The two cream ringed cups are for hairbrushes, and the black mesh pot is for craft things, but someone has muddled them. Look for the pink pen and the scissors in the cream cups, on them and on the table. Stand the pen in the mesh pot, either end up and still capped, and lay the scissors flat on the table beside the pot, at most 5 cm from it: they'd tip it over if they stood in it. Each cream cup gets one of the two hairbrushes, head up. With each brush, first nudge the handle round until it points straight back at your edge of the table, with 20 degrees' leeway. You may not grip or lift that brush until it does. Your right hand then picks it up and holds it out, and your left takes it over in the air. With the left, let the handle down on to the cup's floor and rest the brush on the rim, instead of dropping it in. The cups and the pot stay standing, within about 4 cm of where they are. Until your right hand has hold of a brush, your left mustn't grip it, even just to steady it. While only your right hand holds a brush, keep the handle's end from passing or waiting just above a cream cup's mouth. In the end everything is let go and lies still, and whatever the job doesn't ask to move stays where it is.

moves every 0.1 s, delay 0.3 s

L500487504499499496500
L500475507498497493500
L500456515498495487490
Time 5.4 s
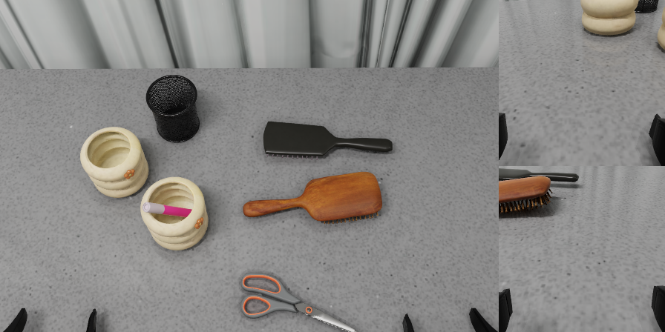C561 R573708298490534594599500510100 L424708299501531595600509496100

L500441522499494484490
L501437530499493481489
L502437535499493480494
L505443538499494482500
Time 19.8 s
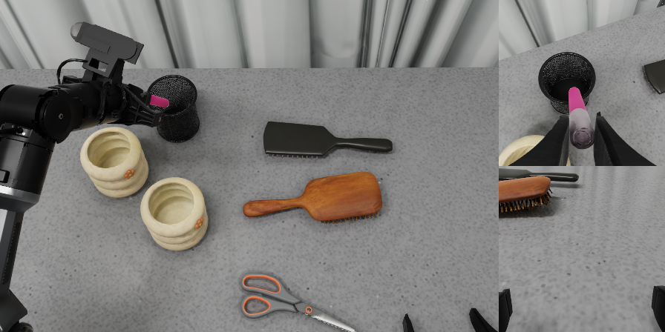C561 R573708298490534594599500510100 L459659369527573563591501459016

L497485511508496499490
L497484510507496499490
L497483509507496499490
L497482509508496499490
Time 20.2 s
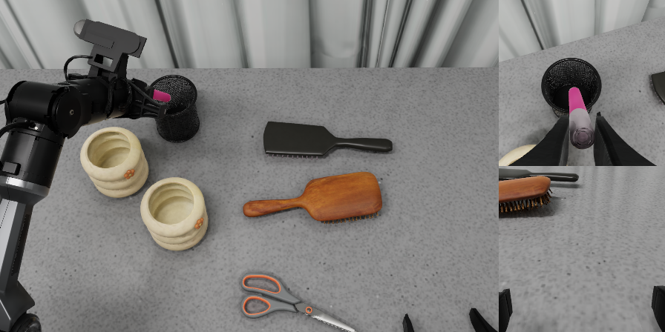C561 R573708298490534594599500510100 L459661373526572564593500463016

L497481507508496500490
L497480504508497500490
L497479502508498500490
L496478501508499500490
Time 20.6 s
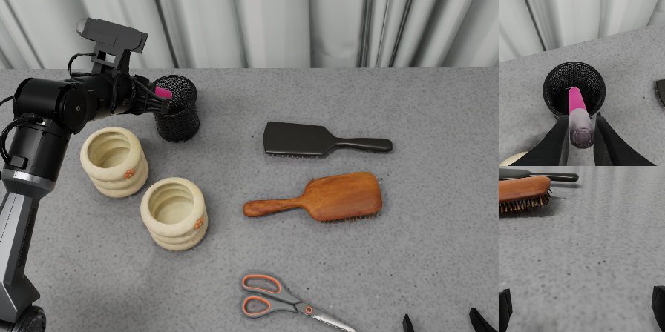C561 R573708298490534594599500510100 L459663376525572565594498466016

L496478500508499500490
L496478500507499501490
L496479500507499501490
L497480499506499500490
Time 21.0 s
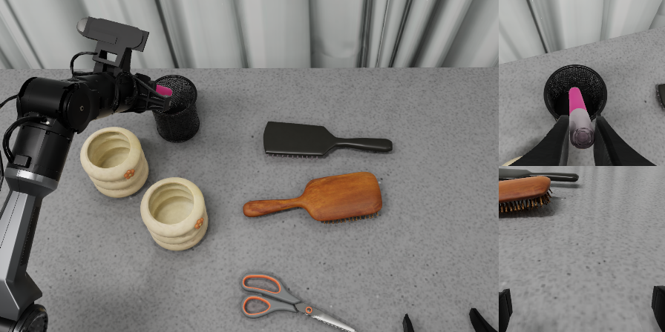C561 R573708298490534594599500510100 L459663376524572565594498467016

L498484498505500500490
L499488498504500500490
L499493499
hold
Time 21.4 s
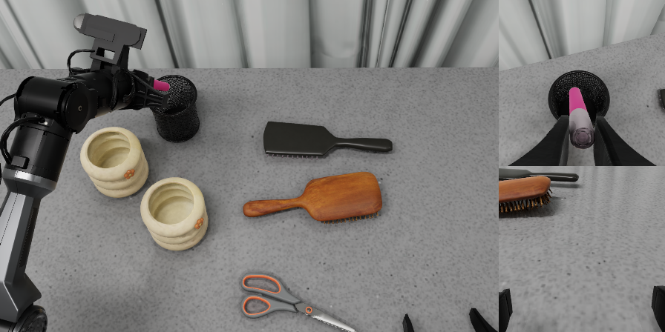C561 R573708298490534594599500510100 L459660376523569568595500467016

hold
L500502500
L500502500
L500502500
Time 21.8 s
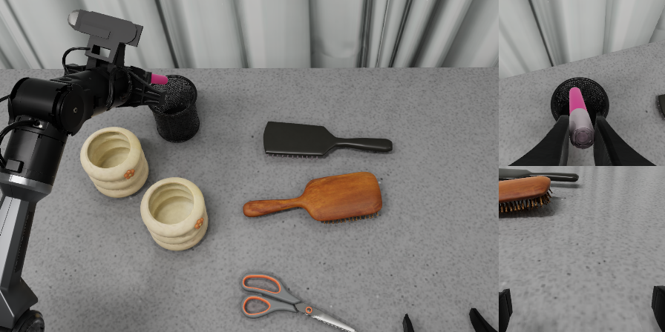C561 R573708298490534594599500510100 L458657376523567570595501467016

hold
L500502500
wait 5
L502509503498501499490
L504518506496502498490
L505530510493502498490
L506541514491502498490
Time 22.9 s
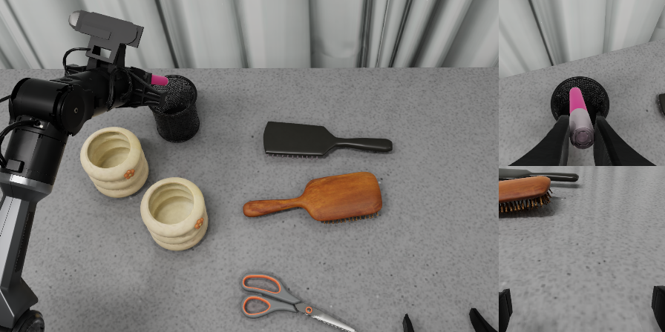C561 R573708298490534594599500510100 L458658376523568570594501467016

L505547517490501500490
L503545517490501500490
L502532512493500500490
L501525510494500500490
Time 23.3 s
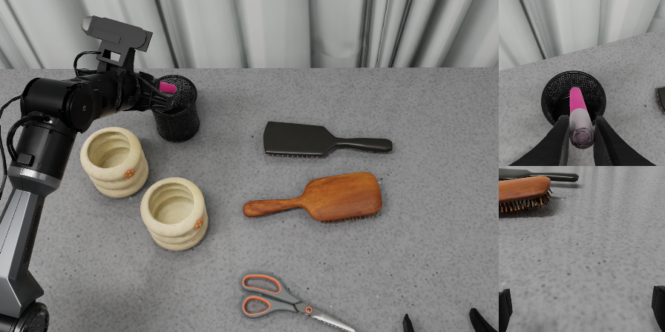C561 R573708298490534594599500510100 L461668379526572564593499464016

L501519508495500500490
L501517508496500500490
L501517506495500500490
L500512503496500500490
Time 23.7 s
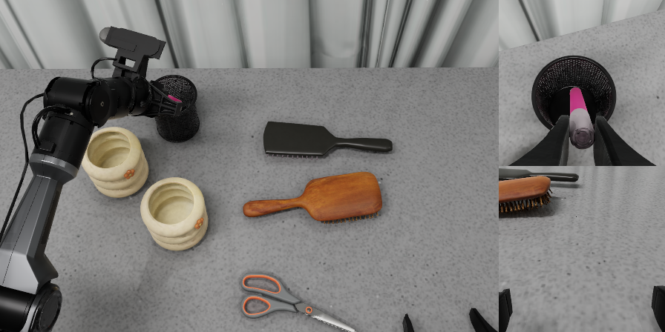C561 R573708298490534594599500510100 L462678383525577559593498464016

L499509502496500499490
L498508501496500499490
L499508501496500500490
L499509500496500500490
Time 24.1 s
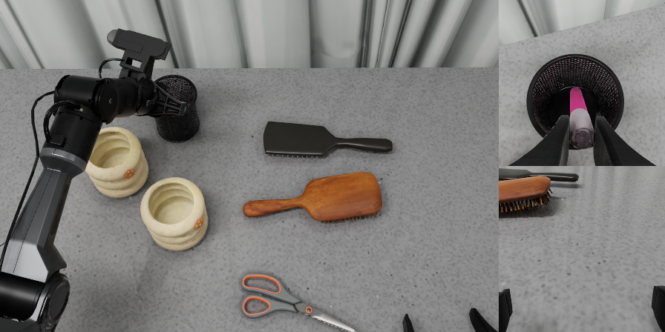C561 R573708298490534594599500510100 L462683385524578557593498464016

L499510499496500500490
L498508499496500500490
L498506499496500500490
L498504498497500499490
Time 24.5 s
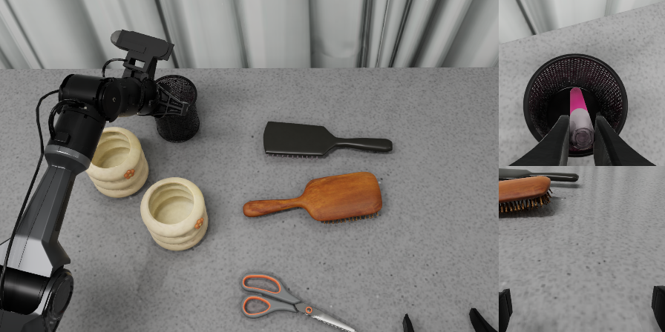C561 R573708298490534594599500510100 L463685386524579556593497464016

L497501497
L498500496
L498500496
L498500496
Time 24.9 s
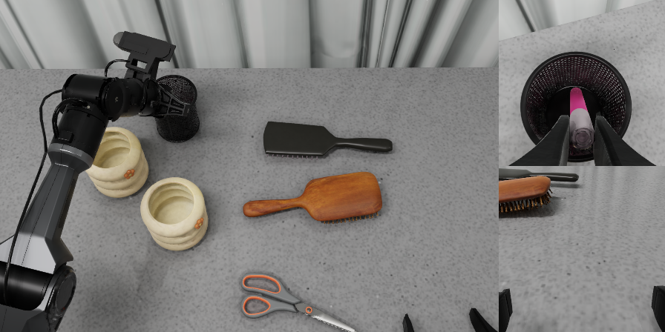C561 R573708298490534594599500510100 L463686387524580555593497463016

L498500496
L499500497
hold
hold
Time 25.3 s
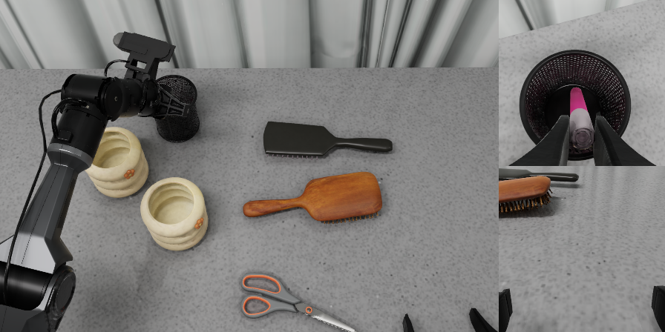C561 R573708298490534594599500510100 L463687386525580554593496463016

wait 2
L500499499500500500525
L500499499500500500525
L500499500500500500520
hold
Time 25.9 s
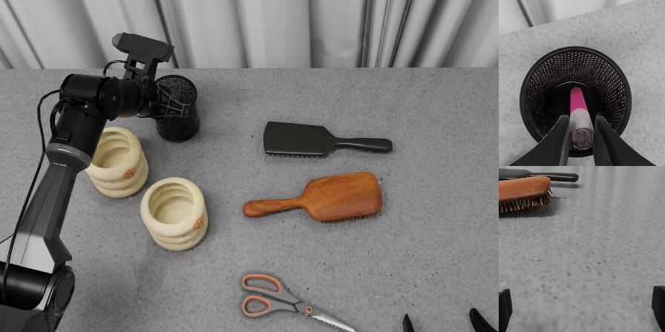C561 R573708298490534594599500510100 L463687386525581553593496463020

hold
hold
hold
hold
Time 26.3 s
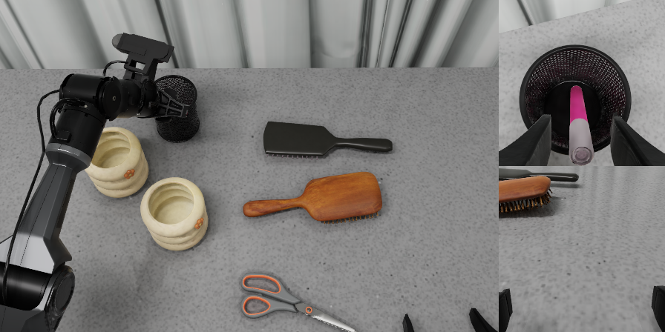C561 R573708298490534594599500510100 L462687386525581553593496463039

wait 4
L498491496501499500500
L496480492
L498471485502501500500
L500466480502503501500
L510477474501509503509
